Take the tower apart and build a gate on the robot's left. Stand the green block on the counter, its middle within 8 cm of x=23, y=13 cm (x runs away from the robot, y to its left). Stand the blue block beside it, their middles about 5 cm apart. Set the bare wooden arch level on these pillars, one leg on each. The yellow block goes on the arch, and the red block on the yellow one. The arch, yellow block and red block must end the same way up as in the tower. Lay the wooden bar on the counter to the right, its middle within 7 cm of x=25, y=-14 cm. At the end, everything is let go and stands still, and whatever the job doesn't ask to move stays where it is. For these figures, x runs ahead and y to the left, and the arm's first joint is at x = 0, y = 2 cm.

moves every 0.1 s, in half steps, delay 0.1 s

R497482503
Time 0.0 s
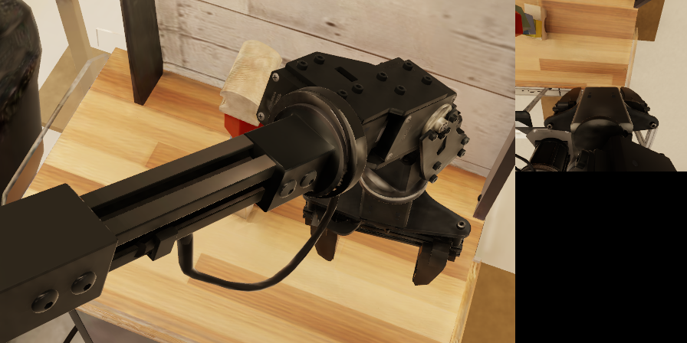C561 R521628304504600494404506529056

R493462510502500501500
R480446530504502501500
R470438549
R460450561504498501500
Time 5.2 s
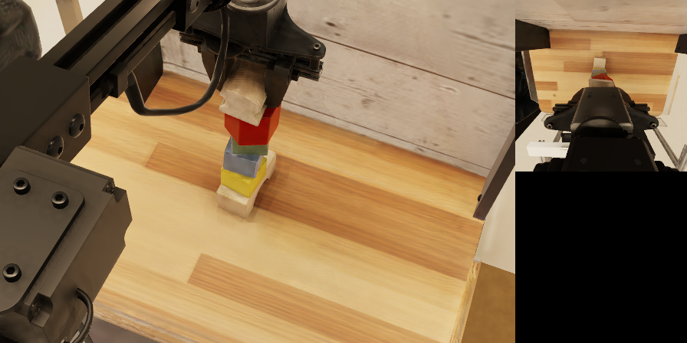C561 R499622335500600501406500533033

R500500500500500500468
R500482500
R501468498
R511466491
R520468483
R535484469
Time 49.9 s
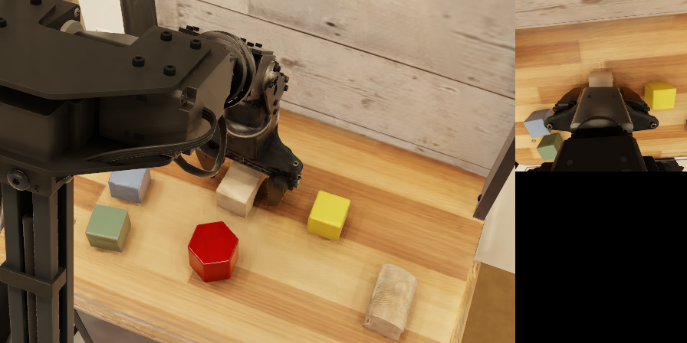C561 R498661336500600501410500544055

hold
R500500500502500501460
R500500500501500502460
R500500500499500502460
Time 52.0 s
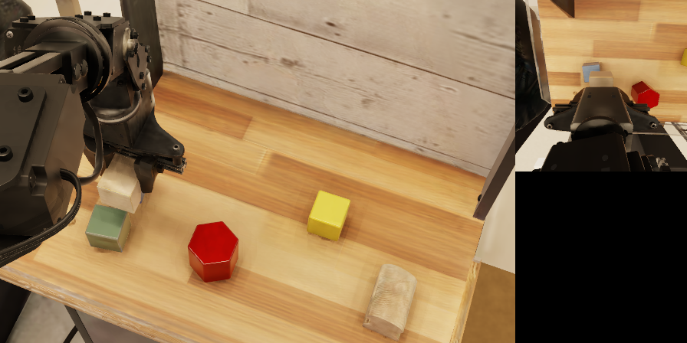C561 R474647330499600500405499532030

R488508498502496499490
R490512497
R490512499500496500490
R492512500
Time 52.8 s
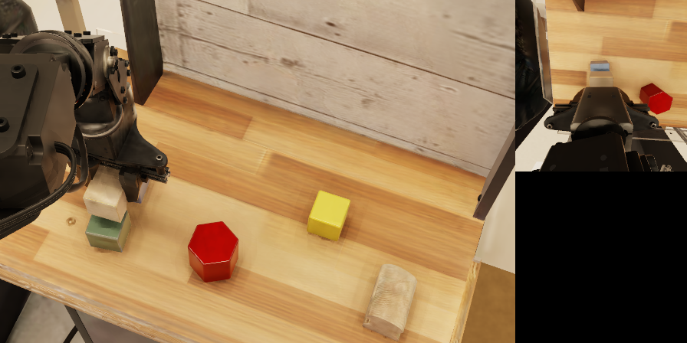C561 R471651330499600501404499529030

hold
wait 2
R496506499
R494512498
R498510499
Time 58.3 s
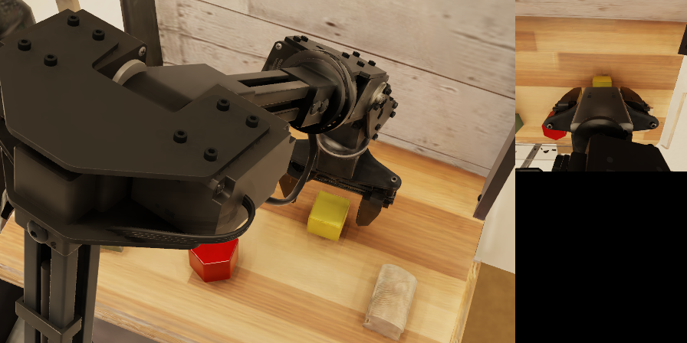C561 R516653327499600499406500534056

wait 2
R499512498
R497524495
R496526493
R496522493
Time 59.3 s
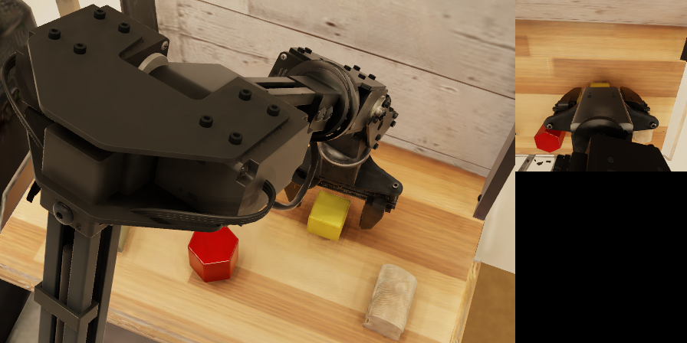C561 R517658328501600502406501533056

R492518491
R494514492
R495506494
R495504494
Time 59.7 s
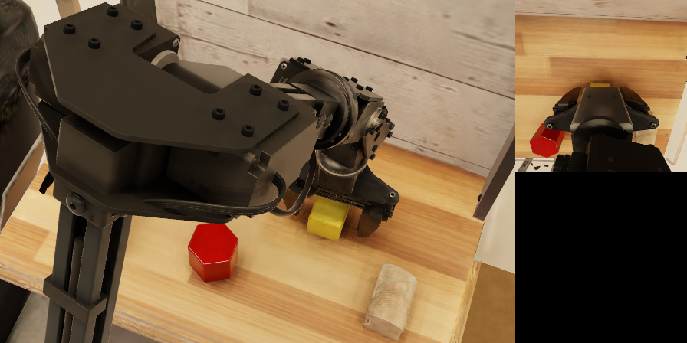C561 R517660328501600501406501533056

R495504496
R495502496
R495502494
R497502495
R498502499
hold
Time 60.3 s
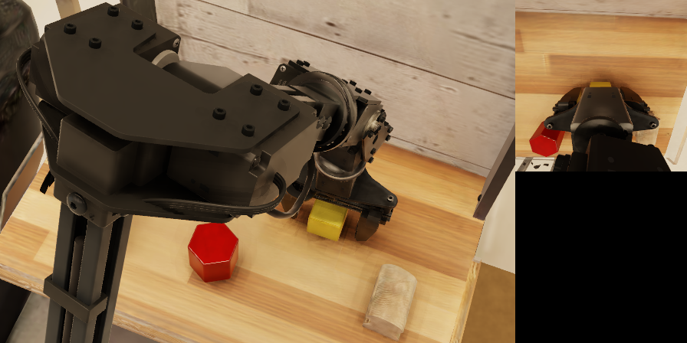C561 R516661327500600500406500533056

hold
R498500499500502500460
R498500499500502500460
R500500500500502500460
R500500500500500500472
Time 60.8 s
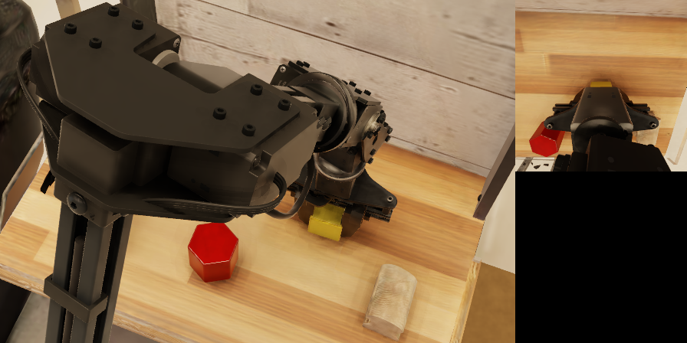C561 R516661327500600500406500533028

R500500500500500500472
R500500500500502500473
R498484501
R496466501
R472452502502498501490
R450444506
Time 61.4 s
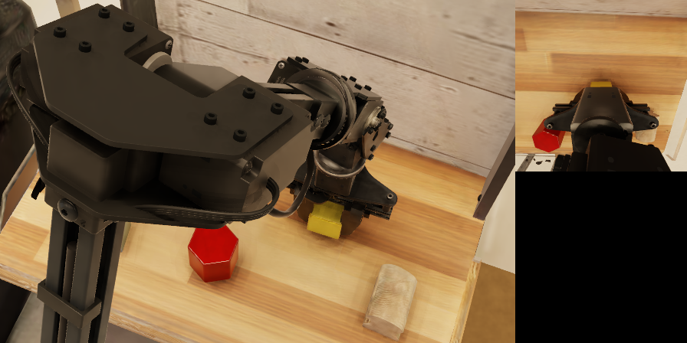C561 R516658327500600500406500534028

R436450505501496498490
R431458508501494498490
R433464507
R434466505
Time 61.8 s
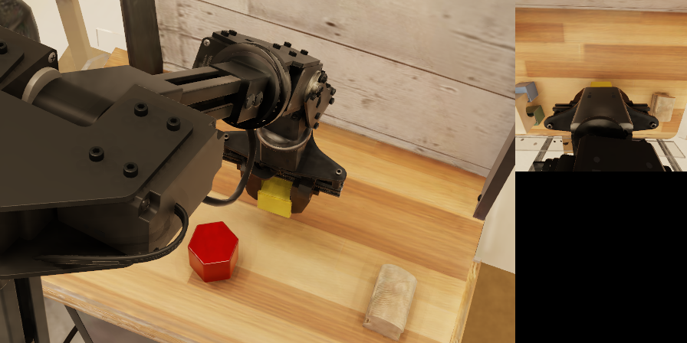C561 R503650328500600501406499534029

R432468504500494500490
R432470504500492500490
R430472504501494498490
R428474503
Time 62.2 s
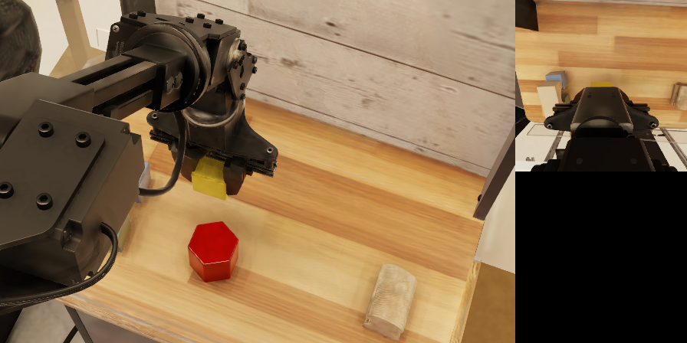C561 R490644329499600501405499533029

R432478502500494500490
R462486501500494500490
R468492501
R465494500499498498490
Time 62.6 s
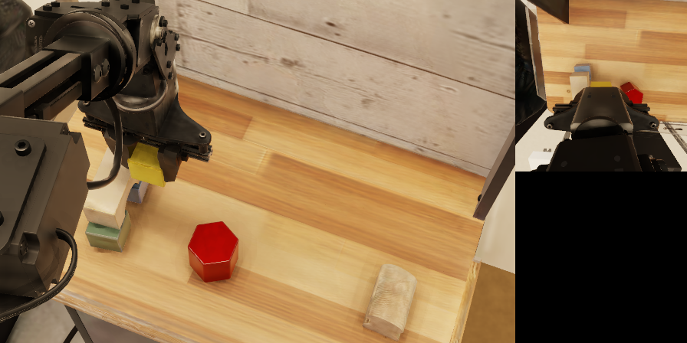C561 R479642330499600502405498532028

R463492499499494498490
R473494500500494500490
R481500500
R484504499
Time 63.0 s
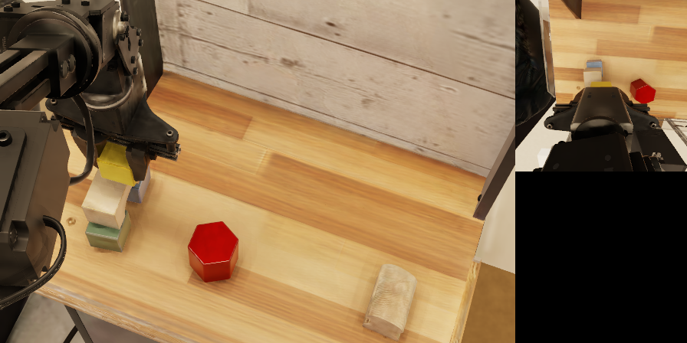C561 R473641330498600501404498530028

R485506500499496498490
R487506500
R491510501
R498514501
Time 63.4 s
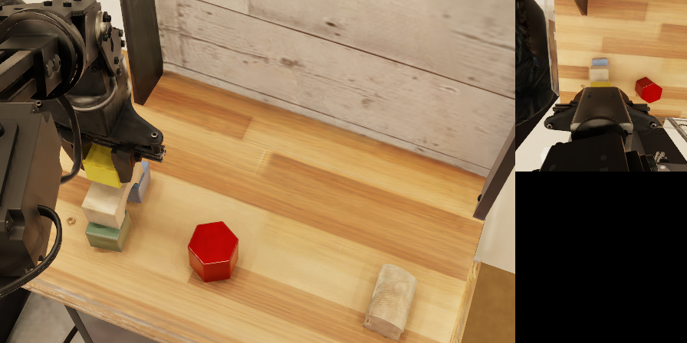C561 R470642330498600501404498529028

R498512499
R499508498
hold
hold
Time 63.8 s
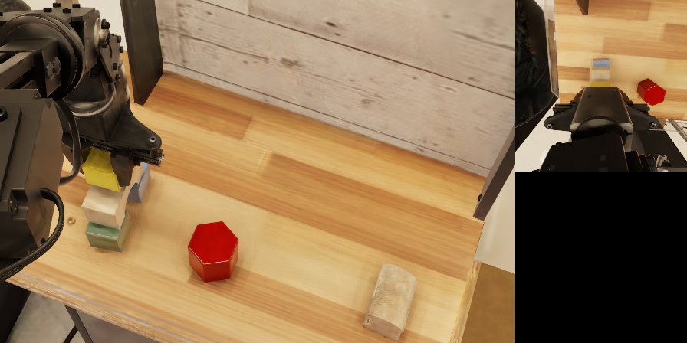C561 R470644330498600501404498529028

hold
R500506500
R500512500
R499512498
R498508499
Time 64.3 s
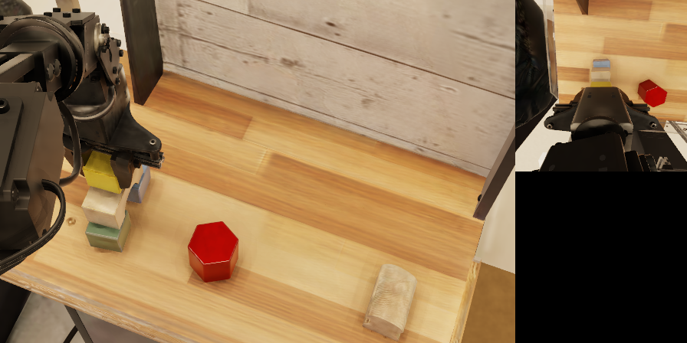C561 R470645330499600501404499529029

hold
hold
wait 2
R501500498500500500528
R500500500500500500528
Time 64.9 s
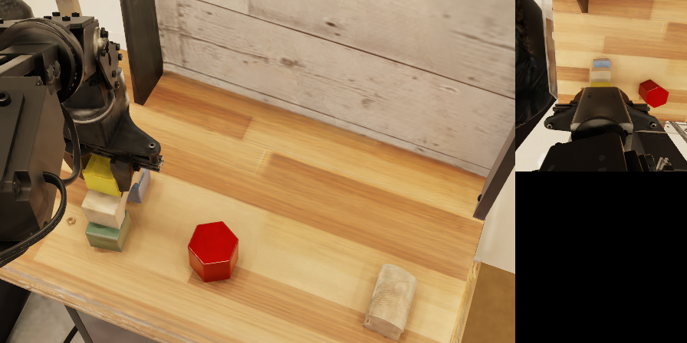C561 R470646330499600501404499528031

R500500500500500500523
R500500500500500500505
hold
hold
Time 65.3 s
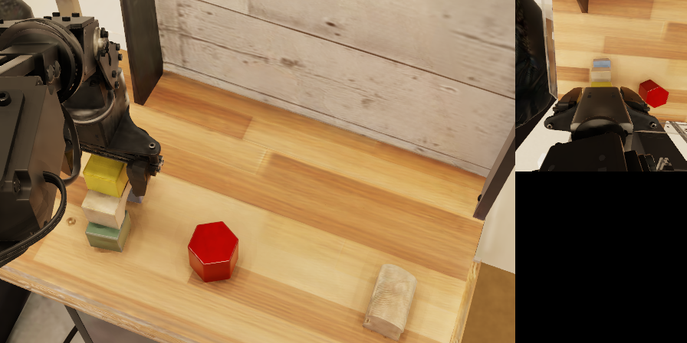C561 R470646330499600501404499528055

R500480500
R500464500
R505444497
R509430497
R519442500506502500500
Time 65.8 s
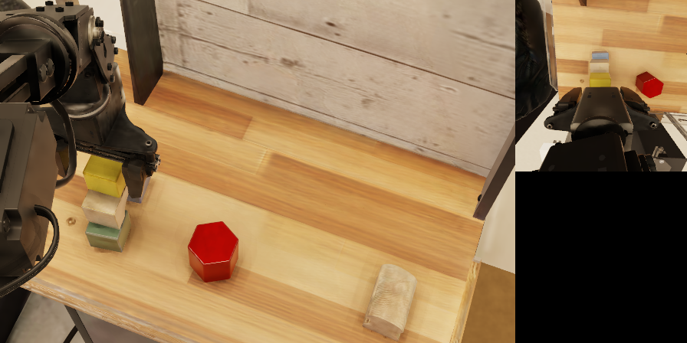C561 R470641327499600497404500528055

R527462494504504499500
R544492480
R557510471
R558528468502504501500
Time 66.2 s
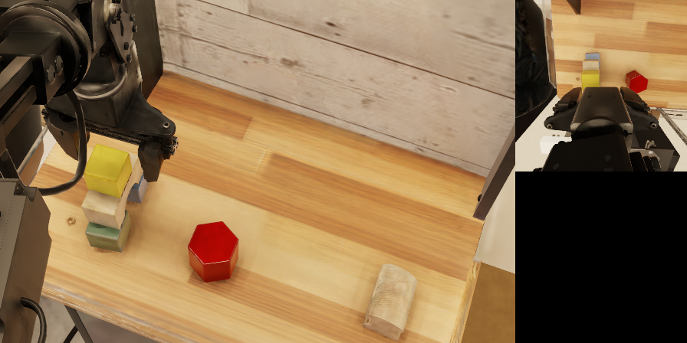C561 R475635326499600500404499529055

R555538471502506501500
R546536474
R536532480
R529530482498504501500
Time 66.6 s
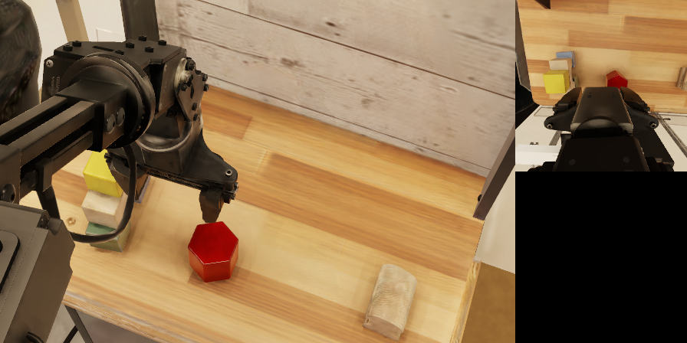C561 R486642321500600502405500530055

R524526484
R516518490
R511514493499504502500
R509514492
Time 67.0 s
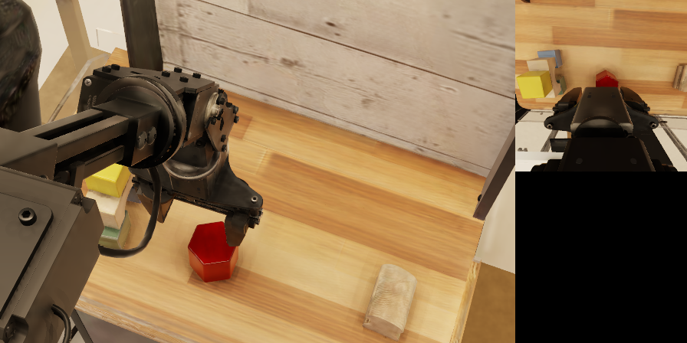C561 R490646319501600501405500532055

R509516492
R506514494
R504514495
R501516496
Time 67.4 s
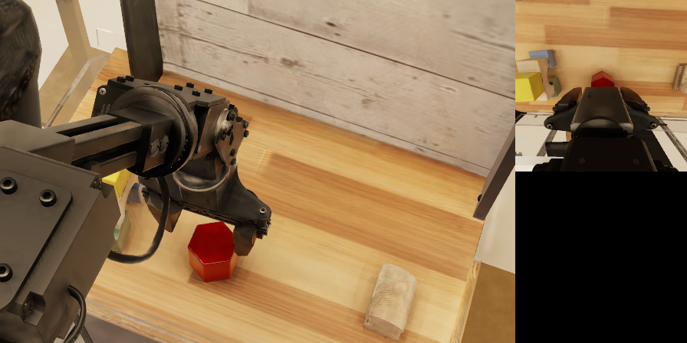C561 R491649318501600501405500532055

R501512498
R501508496
R501502498
hold
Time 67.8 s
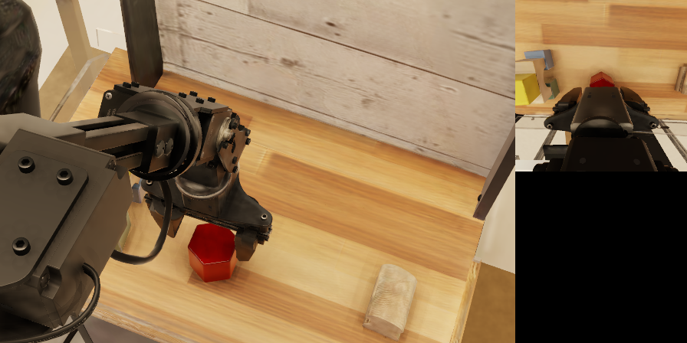C561 R491651318501600501405500532055

hold
R501514498
R502524499
R501526496
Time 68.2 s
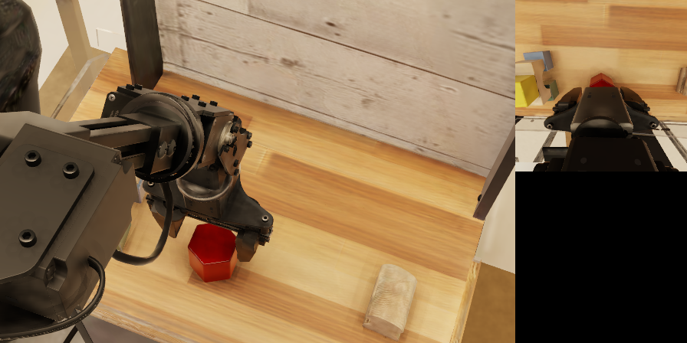C561 R491652318500600502405500532055

R501520496
R501512496
R501512498
R499514498
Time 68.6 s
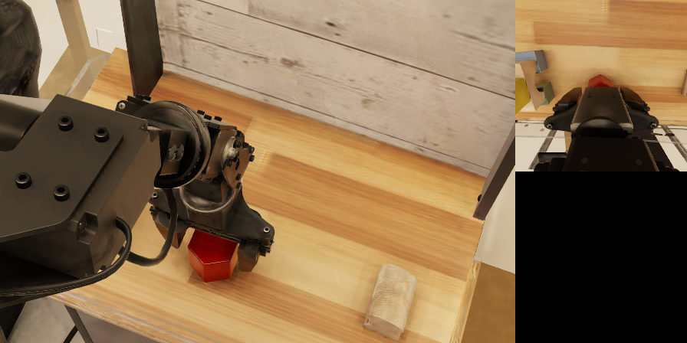C561 R492656318500600501405500532055

R499516498
R500516500
R500510500
R498504499
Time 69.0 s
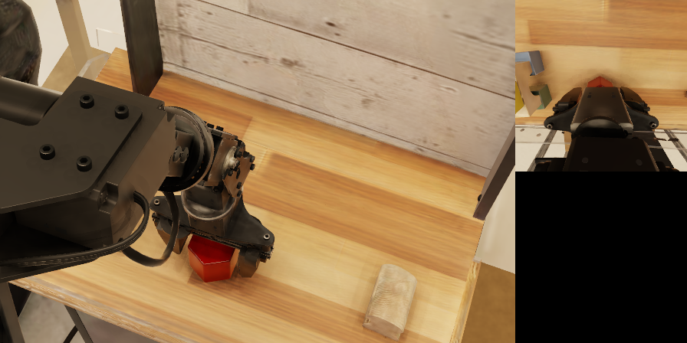C561 R492659318500600501405500533055

hold
hold
hold
R500500500500502500460
R500500500500500500460
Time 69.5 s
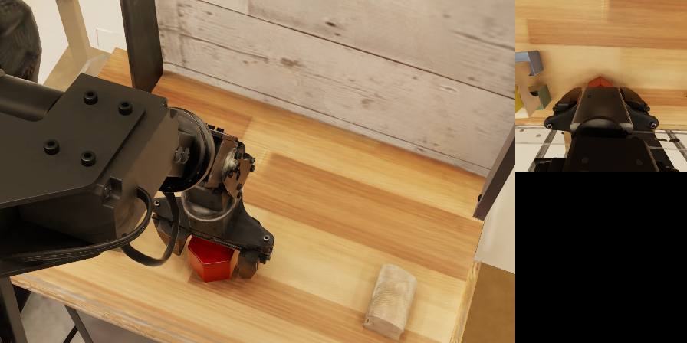C561 R492659318500600501405500533048

R500500500500500500460
R500500500500500500463
R500500500500500500463
R500500500500500500463
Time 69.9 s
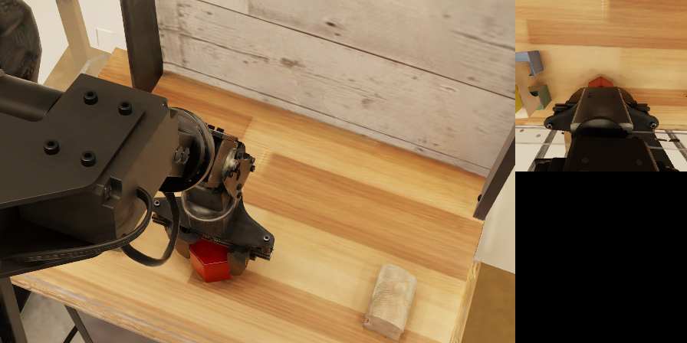C561 R492659318500600501406500533038

R500480500
R499462502
R494434505
R492412512502496499490
R476404524505496497490
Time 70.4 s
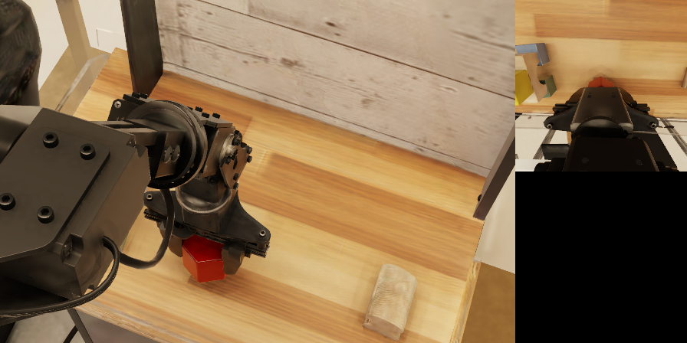C561 R490652316498600497406499533038

R461400538507496496490
R448422541505494497490
R447446538505494497490
R450460533503494497490
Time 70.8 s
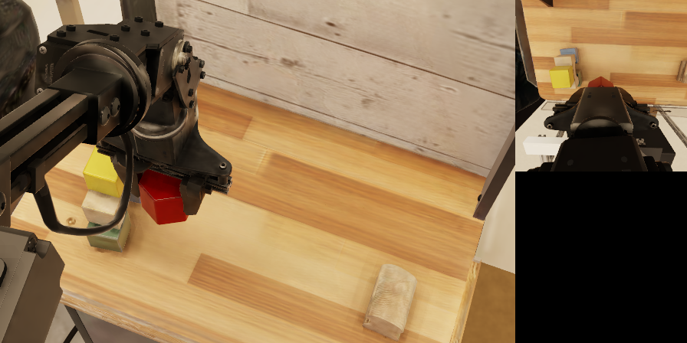C561 R482637322498600499405498532038

R471474520
R475484520
R473488519
R471490518501496498490
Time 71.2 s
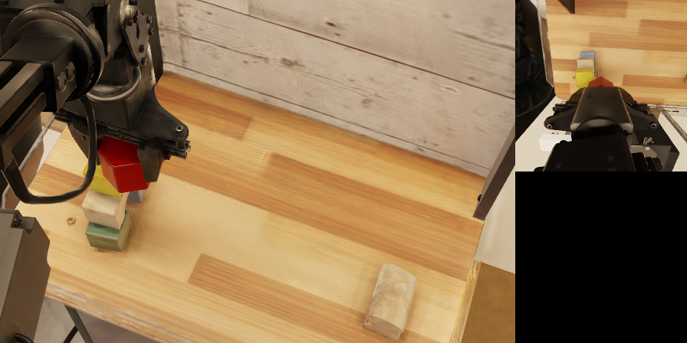C561 R475633326498600500405498531038

R479494513
R487502509
R491506508
R491508508501496498490
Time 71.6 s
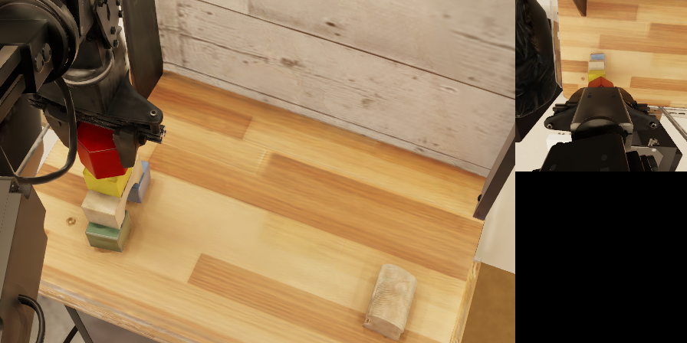C561 R471633328498600500404498530038

R493506508
R496508507
R498510506
R499510504
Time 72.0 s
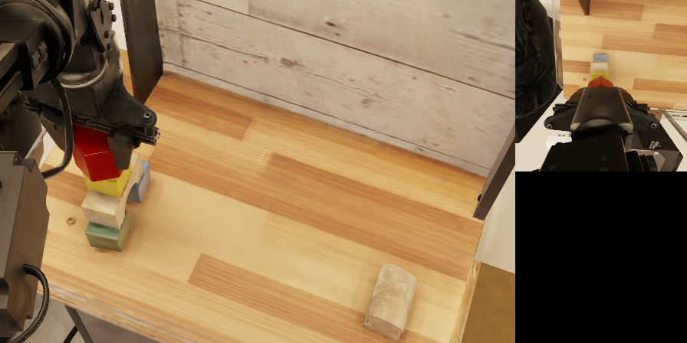C561 R470635329498600500404498528038

R499504502
hold
hold
hold
R499504502
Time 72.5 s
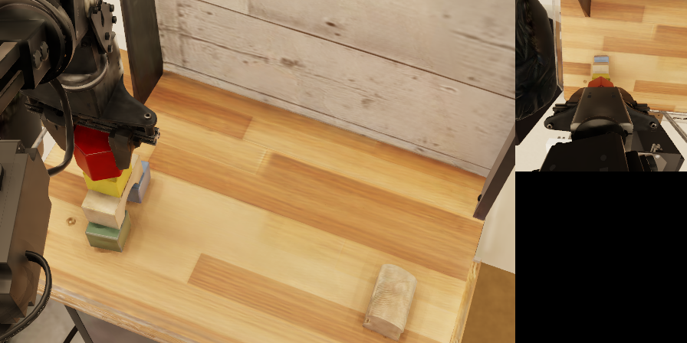C561 R470636329498600500404498528038

R498512499
R498508499
R501506498
R501506498
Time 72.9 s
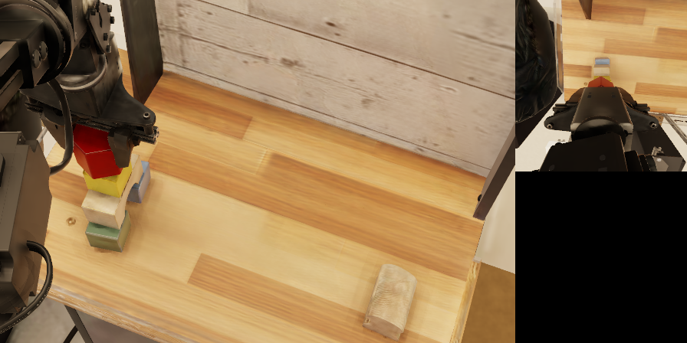C561 R470636330499600502404498528038

R501504498
hold
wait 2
R501502498498500499519
R501502498498500499519
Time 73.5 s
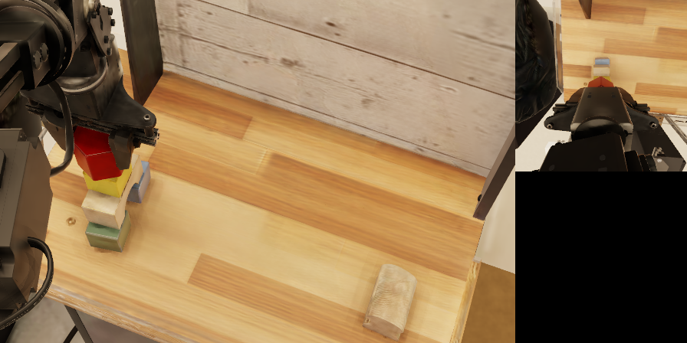C561 R470637330499600501404499528039

R499500498500500500516
hold
hold
hold
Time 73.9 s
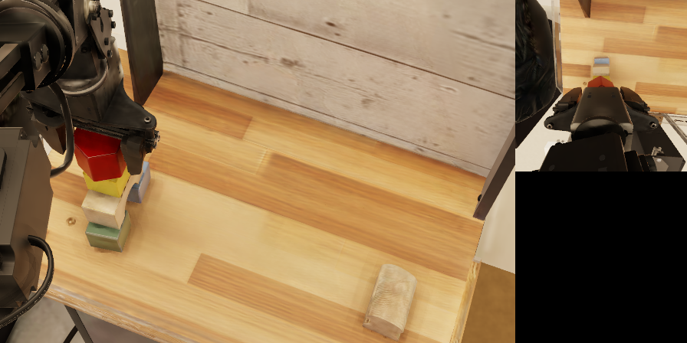C561 R470637330499600501404499528055

hold
R501482502
R501462502
R506444502
R509430505
R521436500
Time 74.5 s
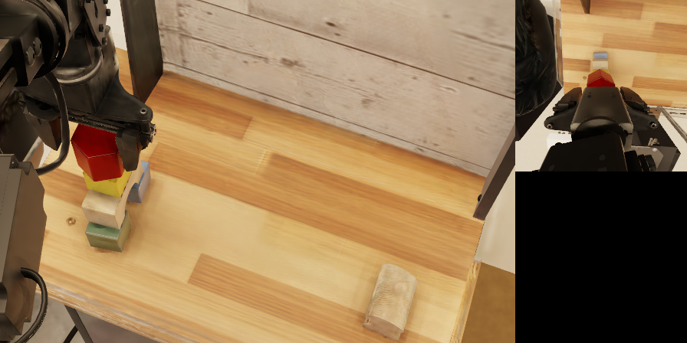C561 R470632328499600498404500528055

R533446495
R537462495502502501500
R533472495
R525480495
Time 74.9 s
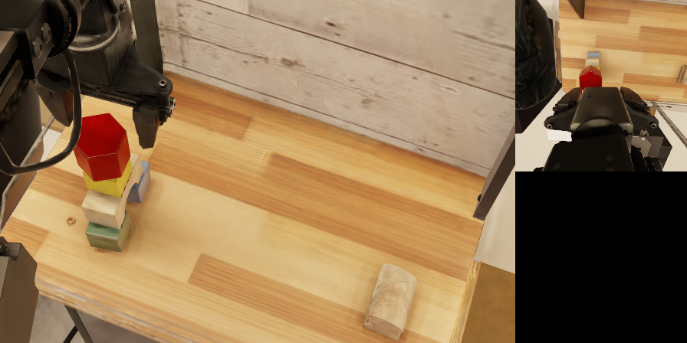C561 R475623327499600499404499528055

R520484498
R513486500
R508488500
R504492501
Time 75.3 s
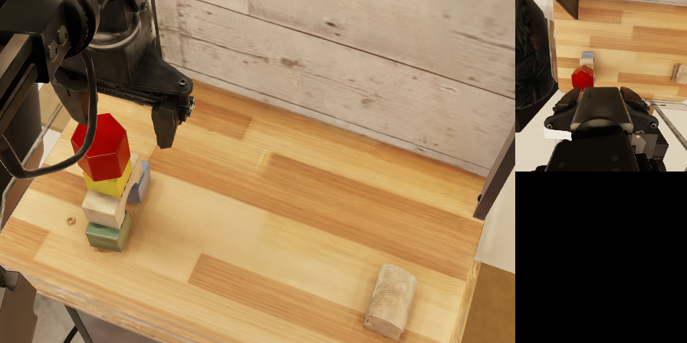C561 R478622326499600499404499529055

R502492501
R504492501
R504492501
R502494501
hold
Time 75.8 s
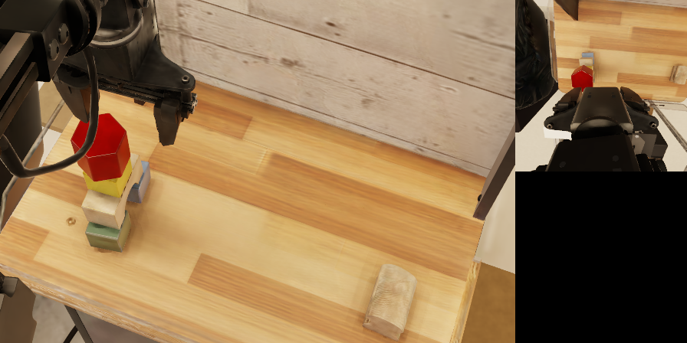C561 R478621327499600500404499528055

hold
hold
hold
hold
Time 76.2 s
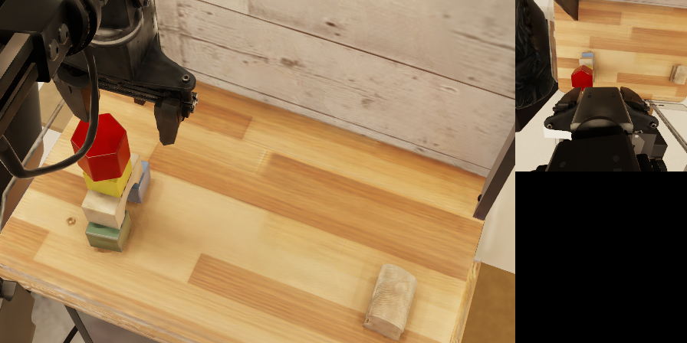C561 R478621326499600500404499528055

hold
hold
hold
hold
